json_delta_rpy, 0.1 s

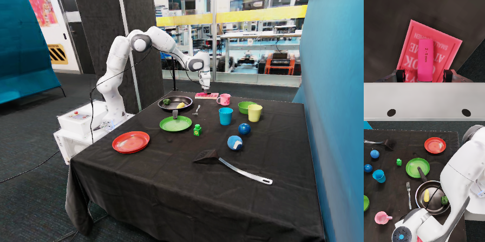R 492 429 51, 0 0 -100, -54 84 0, 56. Camera 1001 -917 548, -42 78 -46, 90 44 -7

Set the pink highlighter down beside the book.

{"arm": {"position": {"x": 0.0, "y": 0.2, "z": -2.8}, "grip": 0.68}}
